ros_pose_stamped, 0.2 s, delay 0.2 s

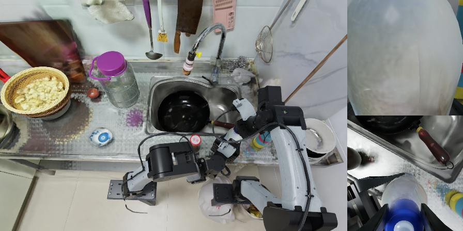R 212 -201 212, 31 19 -93, 51 -86 -1, 30. L 208 -202 104, 80 -60 -3, -60 -80 0, 63. Camera -99 35 845, 49 3 -87, 4 -100 -1
right_pose: {position: {x: 0.2116, y: -0.2007, z: 0.2124}, orientation: {x: -0.948, y: -0.260, z: -0.179, w: 0.053}}
right_gripper: {position: 0.0301}
left_pose: {position: {x: 0.2081, y: -0.2019, z: 0.1042}, orientation: {x: 0.682, y: -0.226, z: 0.661, w: 0.217}}
left_gripper: {position: 0.0628}

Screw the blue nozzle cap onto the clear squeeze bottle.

right_pose: {position: {x: 0.2103, y: -0.2016, z: 0.2071}, orientation: {x: -0.950, y: -0.256, z: -0.172, w: 0.050}}
right_gripper: {position: 0.0484}
left_pose: {position: {x: 0.2084, y: -0.2021, z: 0.1044}, orientation: {x: 0.682, y: -0.226, z: 0.661, w: 0.217}}
left_gripper: {position: 0.0455}
